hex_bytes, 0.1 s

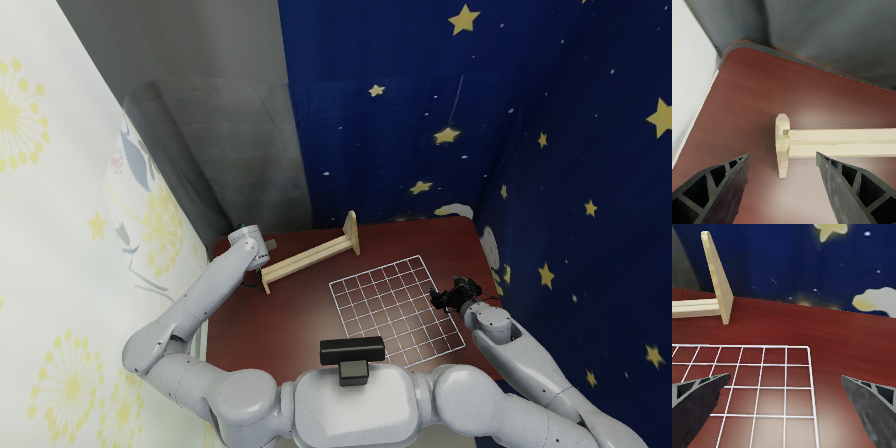R 309 1093 490, -26 57 78, 95 0 31, 78. L -262 1064 568, -19 90 40, 90 0 43, 45. Camera 1286, -1 84 54, 100 1 0

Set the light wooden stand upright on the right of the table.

8008008008008008000007D97F489780D7FA7ED8C0
